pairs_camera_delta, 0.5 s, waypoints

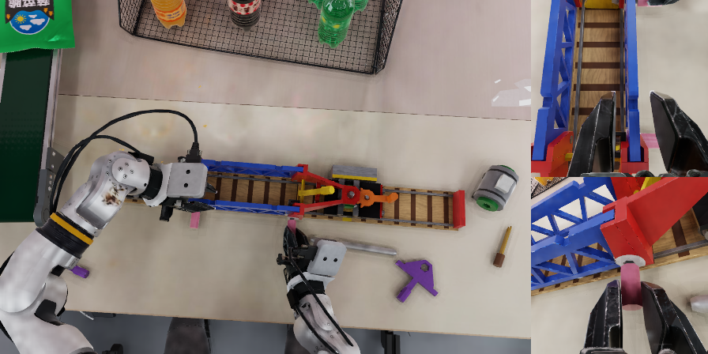R 48 97 821, -19 -72 66, 87 19 46, 14. L -92 36 780, 70 24 67, -9 96 -26, 23. Camera 850, 0 -26 -97

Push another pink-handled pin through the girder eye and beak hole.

R: position x=+0 y=+0 z=+0 rotation rx=+0.0 ry=-0.1 rz=+0.0 grip=-14 | L: position x=-3 y=-1 z=-8 rotation rx=-0.6 ry=+0.7 rz=+0.1 grip=+1
